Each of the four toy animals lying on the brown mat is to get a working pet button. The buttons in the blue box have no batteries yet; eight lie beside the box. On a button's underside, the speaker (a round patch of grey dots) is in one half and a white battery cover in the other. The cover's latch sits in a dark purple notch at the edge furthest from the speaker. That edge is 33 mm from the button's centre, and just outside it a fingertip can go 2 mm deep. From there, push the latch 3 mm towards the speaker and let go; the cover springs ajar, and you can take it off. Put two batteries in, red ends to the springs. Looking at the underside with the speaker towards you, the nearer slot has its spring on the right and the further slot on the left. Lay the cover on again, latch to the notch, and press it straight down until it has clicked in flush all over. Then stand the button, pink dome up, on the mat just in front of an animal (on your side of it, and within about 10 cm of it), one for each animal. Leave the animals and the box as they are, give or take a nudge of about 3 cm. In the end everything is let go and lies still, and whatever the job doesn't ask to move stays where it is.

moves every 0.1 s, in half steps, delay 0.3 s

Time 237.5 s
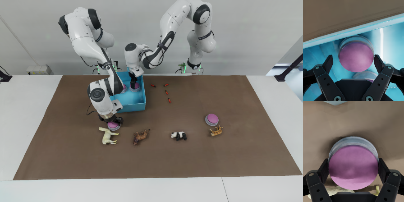C554 R441721359502600508599499483079e403601455 L471716441500600502487502401088e565594489

R500502504 L494514490
R500502504 L494522494
R500502504 L494528496
R500502504 L496530496
R500502504 L496524496
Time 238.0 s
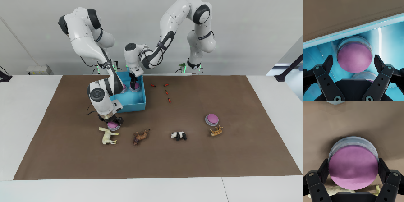C554 R441721358502600508599499483079e403601455 L471716440500600500486500401088e564594489

R500502504 L498514496
R500502504 L498506496
R500502504 L498500496
R500502504 L498500496
R500502504 L498500496
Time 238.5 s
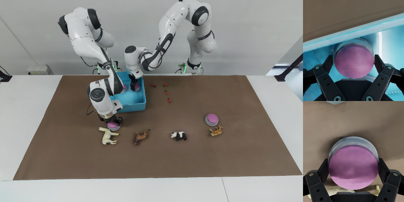C554 R441721358502600508599499483079e403601455 L471720440501600500486500401088e563595488

R500502504
R500502504
R500502504
R500502504
R500502504
R500502504500500498514 L498500500500500500460
R500502504500500498508 L498500500500500500460
R500502504500500500508 L498502500500500500460
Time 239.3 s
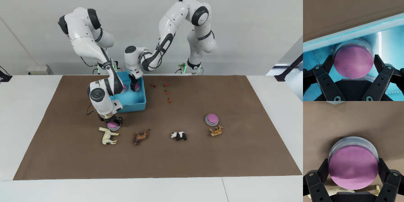C554 R441721358502600508599499483079e403601455 L471720440501600500486500401088e563596487

R500502504500500500505 L498502500500500500460
R500496498 L498502500500500500460
R500490494 L498502500500500500460
R500490494
R500490494
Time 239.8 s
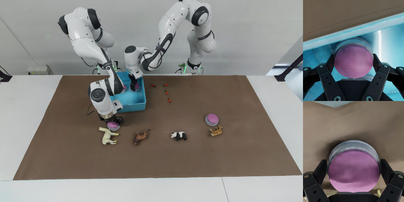C554 R441722360502600508599499483087e403601455 L471720440500600500486500401080e563596487

R500490494
R500490496
R500492498
R498494500 L500484502
L500466502
R498500504 L502430502
R498500504 L506398502
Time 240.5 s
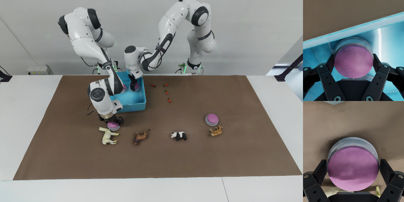C554 R442721359502600507599499483087e403600455 L470720440500600499486500401080e563595488

R498480502 L512354510504502500490
R500460500 L516322520508502502490
R500424500e488478524 L513306552526508509490
R502398500e485472534 L510306582544514515490
R500376508 L506324606563520525490
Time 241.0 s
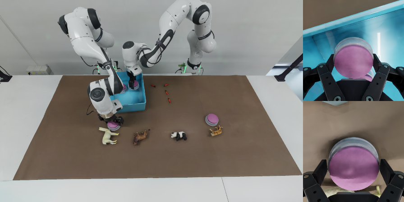C554 R441720359502600508599499483087e403600455 L469709438501600499487499401080e565594489

R496366516500502500500 L500344616573522531490
R493368536500510500500 L496362616579524538490
R495374556500518498500 L492370616581524540490
R492382574498526498500 L490370610581524544490
R488390588498530498500 L488364606581522548490
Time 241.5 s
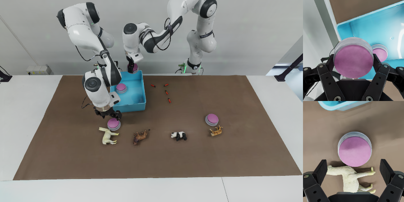C554 R441700359501600508598501483087e401594462 L469678452492595529479527406080e574588494

R484396598498534500500 L490360596579520550490
R482398602498534500500 L490358586579518552490
R482398602496536500500 L495356572579514554490
R482398600496536500500 L497354562579512556490
R482398600496536500500 L503354546579508558490
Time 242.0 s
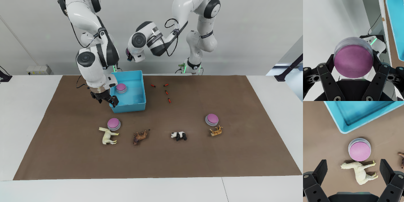C554 R439676370501600507594501466087e402585479 L468656471478565573459562433080e576588491

R482398598496536500500 L509356536579504560490
R482400594496534498500 L518362522581500560490
R482400592496534498500 L524366512581498560490
R484400590496536498500 L530372499579494560490
R488398588496536496500 L532376487579490560490
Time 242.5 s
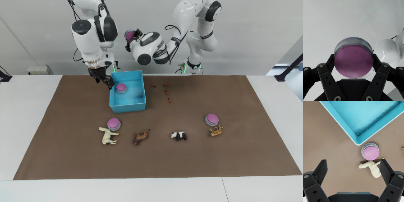C554 R436654387500600505584503446087e405580500 L467631481470514595437571470080e576590486

R494396586496536496500 L537384471579484558490
R498392582494534496500 L541392459581482556490
R504386578494534494500 L547404445581478554490
R510384574494534494500 L551414433581476552490
R517384570496534494500 L554430421581472550490
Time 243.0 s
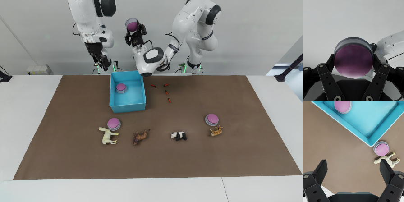C554 R434634404498600504569504428087e407580517 L471611479473458587417556501079e576592481

R521384568496534494500 L556442413583470546490
R527386563496532494500 L558458405583468544490
R533390559496528494500 L560472401581468540490
R535402547496522494500 L558488407573472533490
R535414539498516494500 L554500415565474527490
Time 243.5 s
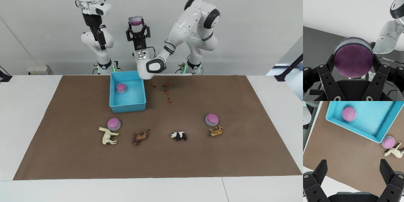C554 R435612420498600502550503414087e408582527 L479598466483415550404526513079e574595477

R531430527498508494500 L547510431552478519490
R528442521500504492500 L541518445540482515490
R522462506500500492500 L533512463526484509490
R516478494502500492500 L527504475516488506490
R512490486502498492500 L522494482510490504490
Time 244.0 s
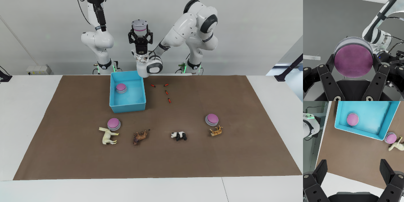C554 R440595431497600499539501408087e409582528 L485598451496401509400505508079e573597474

R512496482502498492500 L520488486506490504490
R512498482502498492500 L520486488506490504490
R512498482502498492500 L518486490506490504490
R510498482502498494500 L514488494504492502490
R508496486 L510492500
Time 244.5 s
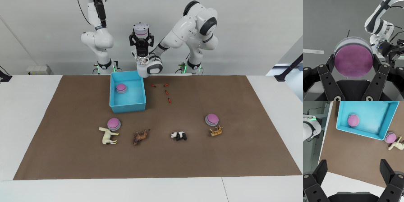C554 R441592433498600499537500407087e410582528 L487600448498400502400502505079e573599472

R506496490 L506494504
R504498496 L504494506
L502494508
R500500504 L500494508
R498500504 L498496506
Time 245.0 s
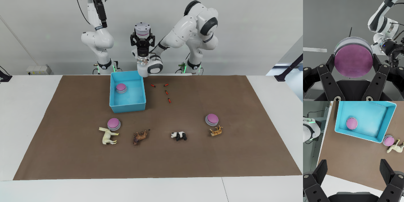C554 R442592431501600500538500408087e410581525 L489600446500400499400500503079e574598472

R498500504 L498498504
R498502504
R498502504 L496502498
R498502504 L496502498
R498502504 L496502498
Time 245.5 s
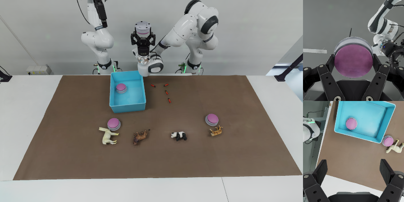C554 R442591431501600500538500408087e409581525 L489599448500400500400500502079e574597473

R498502504 L496502498
R498502504 L496502498
R498502504 L496502498
R498502504
R498502504
R498502504
R498502504
R498502502
R498502502
R498504500
R498504500
R498504500
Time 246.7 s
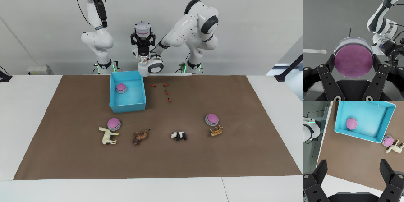C554 R442591431501600500538500408087e410581525 L489599448499400500400501502079e574597473

hold
hold
hold
hold
hold
hold
